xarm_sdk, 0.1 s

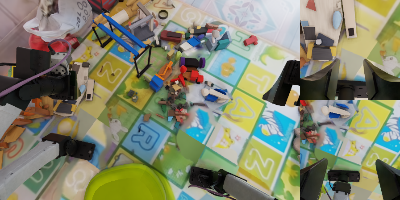R 280 -351 314, 46 2 -89, 3 -100 -1, 87. L 214 314 147, 43 3 -90, 9 -100 2, 44. Camera 95 -19 697, 26 6 -96, 21 -98 0
right.set_servo_cartesian([280.2, -351.4, 313.9, -179.3, -27.5, 1.3])
right.set_gripper_position(850)
left.set_servo_cartesian([213.7, 314.4, 147.1, 179.0, -25.7, 5.7])
left.set_gripper_position(429)

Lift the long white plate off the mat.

left.set_servo_cartesian([220.5, 314.5, 113.4, 179.5, -28.6, 8.4])
left.set_gripper_position(434)
